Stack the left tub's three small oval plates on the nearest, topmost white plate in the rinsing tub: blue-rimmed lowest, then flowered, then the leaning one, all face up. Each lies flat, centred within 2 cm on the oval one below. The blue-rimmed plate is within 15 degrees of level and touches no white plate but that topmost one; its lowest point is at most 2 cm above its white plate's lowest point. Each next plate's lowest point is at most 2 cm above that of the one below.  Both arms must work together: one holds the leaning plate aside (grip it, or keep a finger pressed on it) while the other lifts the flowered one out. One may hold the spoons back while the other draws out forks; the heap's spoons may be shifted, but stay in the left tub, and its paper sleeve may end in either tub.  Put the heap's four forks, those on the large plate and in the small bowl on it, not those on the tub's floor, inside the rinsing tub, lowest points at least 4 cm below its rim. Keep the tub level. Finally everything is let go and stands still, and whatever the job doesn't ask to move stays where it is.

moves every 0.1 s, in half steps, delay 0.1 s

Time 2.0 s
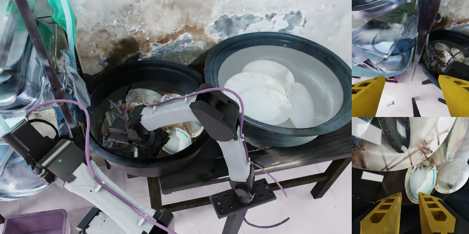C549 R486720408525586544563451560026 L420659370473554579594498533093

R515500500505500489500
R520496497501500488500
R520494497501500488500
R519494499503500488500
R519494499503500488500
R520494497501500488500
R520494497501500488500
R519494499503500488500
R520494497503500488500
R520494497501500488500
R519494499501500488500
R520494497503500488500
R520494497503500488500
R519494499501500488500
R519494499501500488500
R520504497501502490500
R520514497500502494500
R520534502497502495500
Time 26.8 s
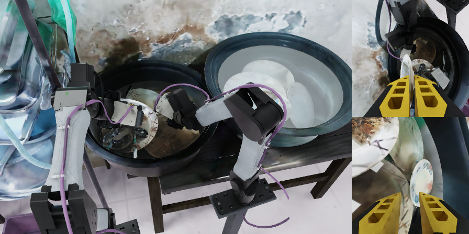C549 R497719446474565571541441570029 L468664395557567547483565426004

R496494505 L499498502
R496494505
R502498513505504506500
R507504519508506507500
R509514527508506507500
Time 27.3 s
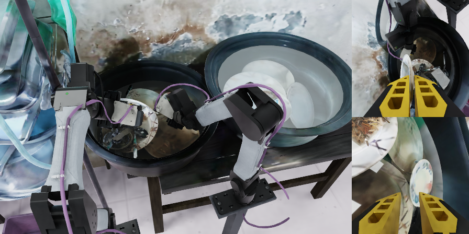C549 R497719447474564572543441568029 L468664395557567547483566426004

R506526529507506504500
R495528532505500506500
R480520534504496507500
R479508538507494506500
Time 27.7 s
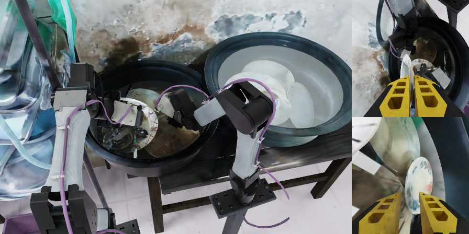C549 R498725452475563573546441566029 L468664396557567547483566427004

R476496541507494506500
R484496535507494504500
R489502524504494501500
R497506512
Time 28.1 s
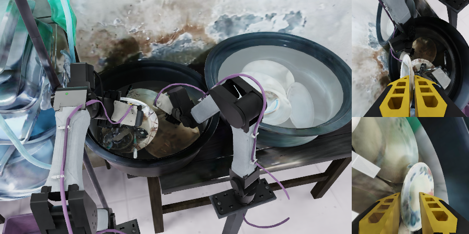C549 R495724458471560575549442565029 L468664396557567547483566427004

R500506506
R509514498498498491500
R515524492496500486500
R515522492496500486500
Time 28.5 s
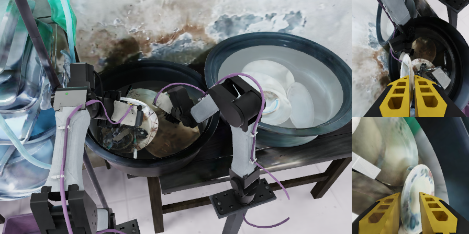C549 R494724458470560575548442566029 L468664396557567547483566427004

R515522492496500486500
R515522492498500487500
R515522492498500487500
R515522492496500486500
R515522492496500486500
R515522492496500486500
R515522492496500486500
R515522492498500487500
R515522492497500489500
R515522492495502488500
R515522492495502490500
R515522492496502491500
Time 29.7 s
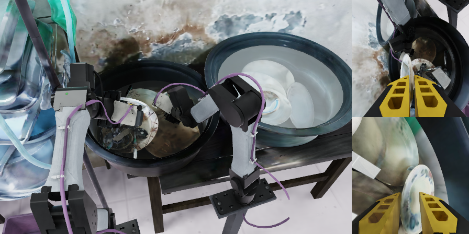C549 R494724458470560575547441566029 L468664396557567547483566427004

R507512496495502490471
R500500500495502490471
R505492506498504491490
R506500500495504494493
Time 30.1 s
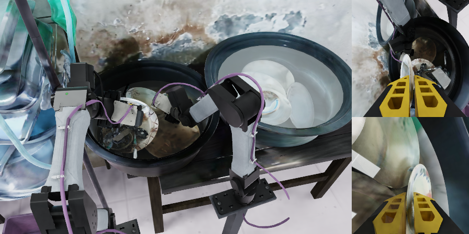C549 R493723459471559575546440565007 L468664396557567547483566427004

R512510489492502493495
R512510487492502493495
R516506488490502491495
R520500489490502491495
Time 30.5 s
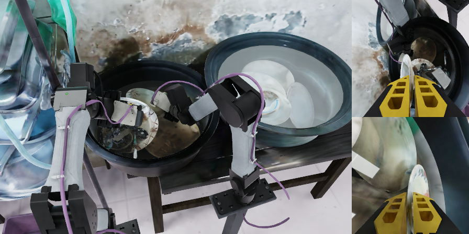C549 R493723459472560575546440565006 L468664396557567547483566427004

R524480497492502491495
R526460503493500494495
R530442513493502496495
R527436514493500496500
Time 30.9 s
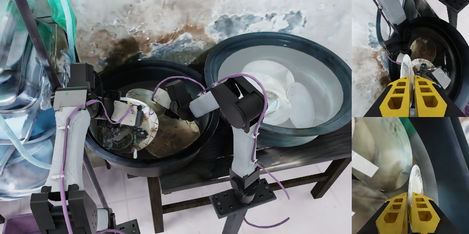C549 R494719461473562574545441567004 L468664396557567547483566427004

R513406504
R502368499504504499500
R492346491510504503497
R484344483511504505497
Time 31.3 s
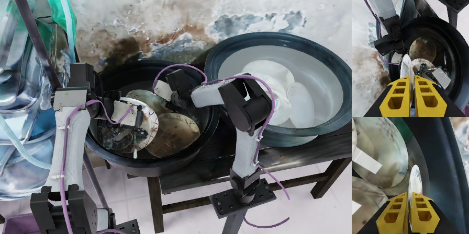C549 R494707462474565571544442569004 L468664396557567547483566427004

R488386478508502502497
R493428475
R500460479
R503468484
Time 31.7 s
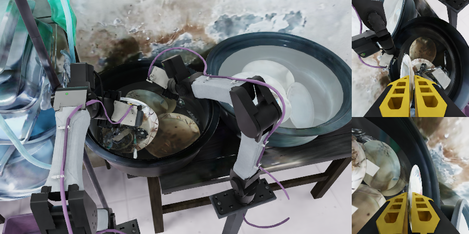C549 R493696460475565572543441568004 L468664396557567547483566427004

R498480491504504507497
R493494494508502509497
R493492496509502511497
R493492496508502509497
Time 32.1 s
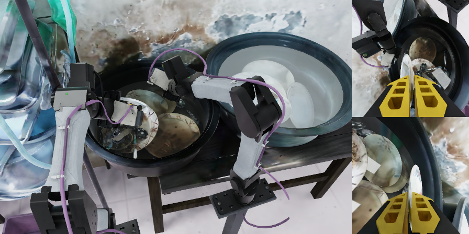C549 R494699460476566571542441569004 L468664396557567547483566427004

R490482497510502509497
R490476499509502511497
R490478499509502511497
R490480497507500510497
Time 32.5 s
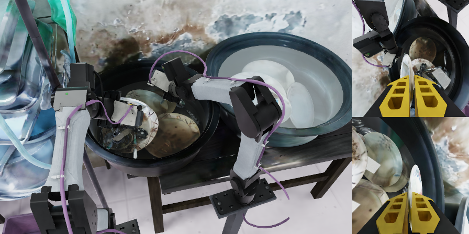C549 R494699460477566571543441569004 L468664396557567547483566427004

R490480497508500509497
R490480497508500509497
R490480497508500509497
R490480497508500509497
R490480497508500509497
R490480497508500509497
R493482496508500509497
R495482496506502508497
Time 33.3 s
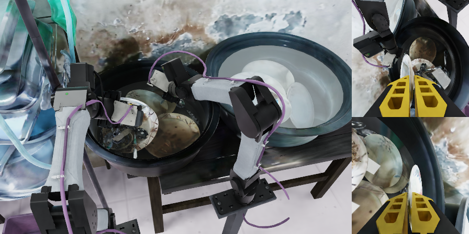C549 R493699459475565572543441568004 L468664396557567547483566427004

R498480499505502506497
R500478500505502506497
R500478500505502506497
R500478500505502506497
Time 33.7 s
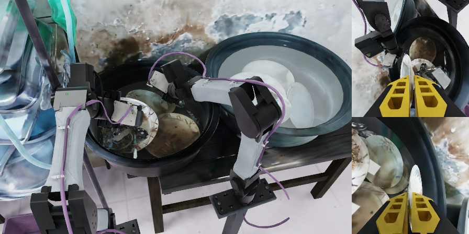C549 R493699459475565572544441568004 L468664396557567547483566427004

R503460497505502506497
R509442492505504506497
R520410483503510503497
R530384475500514500497
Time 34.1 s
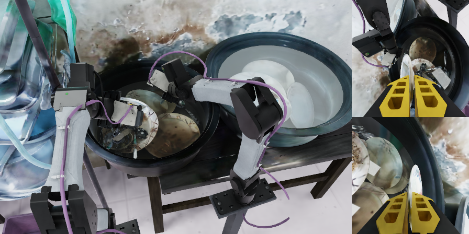C549 R494696458475564573545441567004 L468664396557567547483566427004

R558360473497526495497
R586356469492536491497
R627400472482550482497
R657448477472560475497
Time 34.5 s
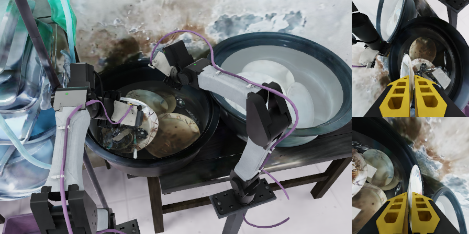C549 R499672457484561577555441559004 L468664396557567547483566427004

R686494483465568469497
R699512487466572467497
R696516490465572469497
R688516492467572470497
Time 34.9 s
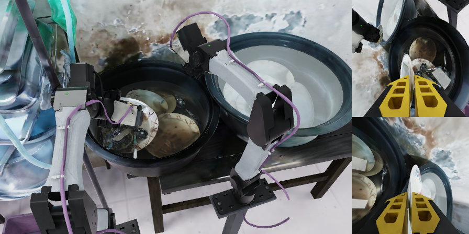C549 R527668458516570569567441544004 L468664396557567547483566427004

R684514491467570472497
R681510488468570472497
R671526485468570472497
R659540482467572472497
